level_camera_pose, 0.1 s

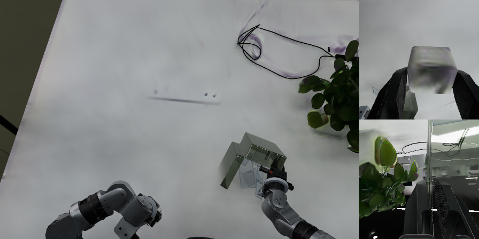R 322 913 279, 29 41 87, -93 -10 36, 8. L -66 865 123, 14 98 15, -72 -1 70, 43. Camera 1057, 1 91 42, 100 -2 0
R580728320529541587407490536008 L483716281514598515428499570043

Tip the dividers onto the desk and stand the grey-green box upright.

R580723322519520596403491521000 L483716281513598515428499570027
